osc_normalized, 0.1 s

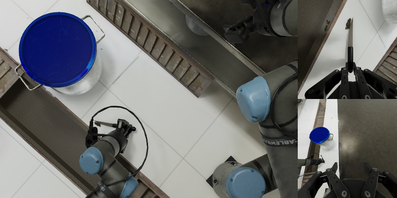R 377 -433 568, 48 -2 -88, -1 -100 2, 87. L 411 -53 30, 9 -50 -86, 60 -66 44, 18. Camera 282 -38 1436, 11 -11 -99, -69 -73 0

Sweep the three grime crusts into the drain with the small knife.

[0.000, 0.000, 0.000, 0.000, 0.000, 0.000, -0.99, -0.007, 0.021, -0.003, -0.001, 0.001, -0.015, 1.00]
